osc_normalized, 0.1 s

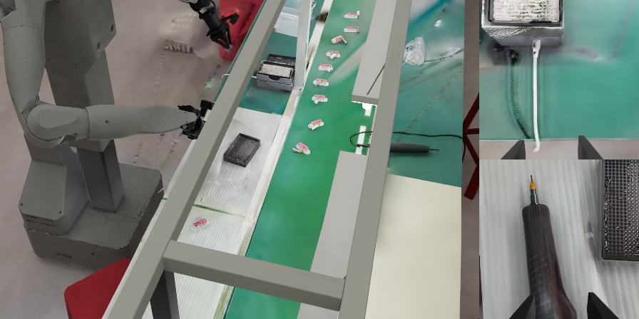R 544 -156 133, 9 56 -82, 99 -16 0, 32. L 486 356 181, 54 -1 -84, -2 -100 0, 32. Base. Head 0 58. Camera 1049 -1648 1517, -18 70 -69, 97 25 0

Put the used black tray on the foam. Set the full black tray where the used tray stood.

[0.000, 0.000, 0.000, 0.000, 0.000, 0.000, 0.30, 0.000, 0.000, 0.000, 0.000, 0.000, 0.000, 0.31, 0.032, 0.003, 0.000, 0.000, 0.000]
